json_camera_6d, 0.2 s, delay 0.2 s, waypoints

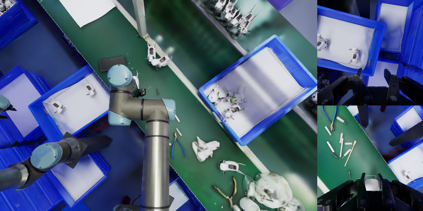R -128 -49 815, -1 15 99, -100 5 -2, 36. L -890 47 953, -2 15 99, -65 75 -13, 60. Camera 1014, 1 -15 -99
{"right": {"position": [-0.128, -0.049, 0.815], "rotation": [0.053, 0.988, -0.148, -0.998, 0.050, -0.023], "gripper": 0.036}, "left": {"position": [-0.890, 0.047, 0.953], "rotation": [0.758, 0.647, -0.082, -0.652, 0.748, -0.125], "gripper": 0.060}}

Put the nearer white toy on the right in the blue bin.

{"right": {"position": [-0.373, -0.038, 0.885], "rotation": [0.398, 0.908, -0.130, -0.917, 0.392, -0.073], "gripper": 0.001}, "left": {"position": [-0.890, 0.047, 0.953], "rotation": [0.760, 0.645, -0.081, -0.650, 0.749, -0.125], "gripper": 0.060}}
